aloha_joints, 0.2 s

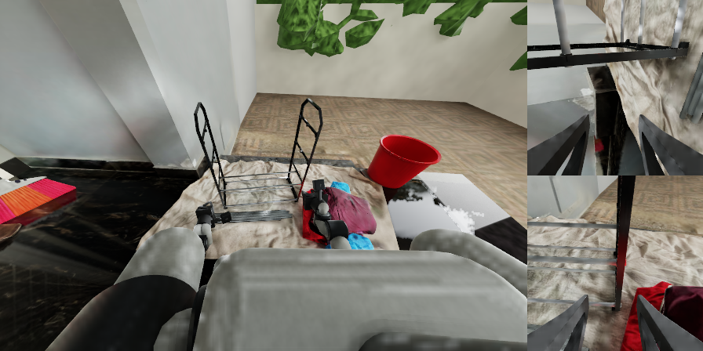R joints 35 9 -3 -128 -7 23 -11, 509 -147 199, 92 18 -36, 19 -98 0, 43. L joints 37 31 9 -115 -67 4 -2, 455 325 142, 93 12 -34, -34 -5 -94, 44. Torso joints 41. Base. Camera 62 61 758, 70 1 -71, 2 -100 1
[0.651, 0.537, 0.165, -2.004, -1.166, 0.072, -0.032, 0.49, 0.610, 0.163, -0.059, -2.242, -0.116, 0.401, -0.201, 0.48, 0.041, 0.000, 0.000, 0.000]

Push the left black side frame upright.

[0.651, 0.541, 0.171, -2.004, -1.162, 0.076, -0.030, 0.50, 0.610, 0.163, -0.059, -2.242, -0.116, 0.401, -0.201, 0.50, 0.041, 0.000, 0.000, 0.000]
